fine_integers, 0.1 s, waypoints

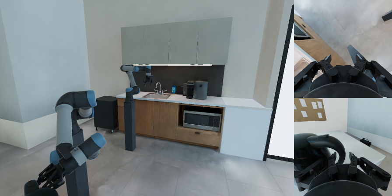R 551 -1266 157, -38 -86 -35, -91 41 -1, 46. L 327 602 297, -2 1 -100, -67 -75 1, 85. Camera 1099 -1557 611, -33 92 -22, 94 34 0
55139,-126649,15713,10875,-16948,7683,4592,32708,60178,29666,29349,-11181,-325,8493

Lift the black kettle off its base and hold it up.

54914,-127303,15361,10871,-16952,7714,606,32699,60182,29652,29349,-11181,-331,8492
